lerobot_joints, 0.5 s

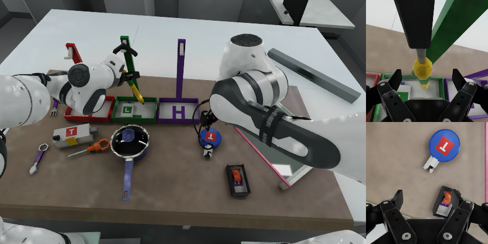R joints 20 -15 12 -122 2 108 8, 403 -140 271, 0 1 -100, 41 -91 -1, 76. L joints -8 5 -6 -130 19 184 -39, 680 248 218, 72 -17 -67, 4 -96 29, 88. Camera 5 0 851, 57 -2 -82, 4 -100 5
{"right_j1.pos": 20.2, "right_j2.pos": -14.9, "right_j3.pos": 11.5, "right_j4.pos": -121.7, "right_j5.pos": 2.3, "right_j6.pos": 107.8, "right_j7.pos": 7.5, "right_grip.pos": 87, "left_j1.pos": -7.9, "left_j2.pos": 4.7, "left_j3.pos": -6.2, "left_j4.pos": -129.8, "left_j5.pos": 18.6, "left_j6.pos": 184.5, "left_j7.pos": -39.3, "left_grip.pos": 100}

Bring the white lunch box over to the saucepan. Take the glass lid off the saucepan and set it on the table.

{"right_j1.pos": 20.2, "right_j2.pos": -14.9, "right_j3.pos": 11.5, "right_j4.pos": -121.7, "right_j5.pos": 2.3, "right_j6.pos": 107.8, "right_j7.pos": 7.5, "right_grip.pos": 87, "left_j1.pos": -9.1, "left_j2.pos": -6.7, "left_j3.pos": -5.5, "left_j4.pos": -141.9, "left_j5.pos": 20.2, "left_j6.pos": 185.4, "left_j7.pos": -42.5, "left_grip.pos": 100}
